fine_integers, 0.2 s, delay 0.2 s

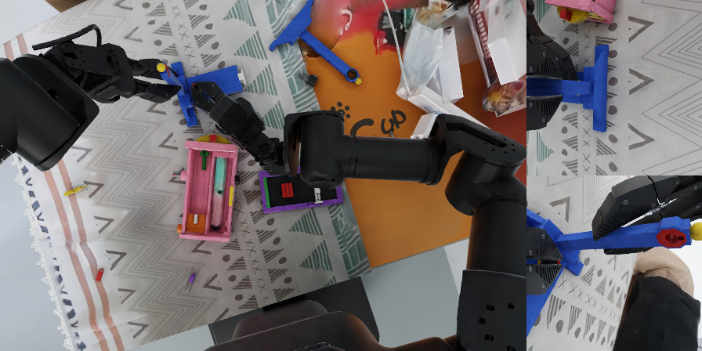R 486 16 47, 74 44 -51, 51 -86 1, 5. L 499 60 113, -2 -50 -87, 100 -3 -1, 20. Camera 271 -55 808, -1 -1 -100, -31 -95 1
48628,1552,4681,-24283,-6746,-13945,514,49881,6016,11263,19612,19044,-5361,2028

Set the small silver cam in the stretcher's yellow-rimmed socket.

48481,1957,4588,-26102,-3140,-14886,0,49793,5749,11262,19645,18998,-5430,0
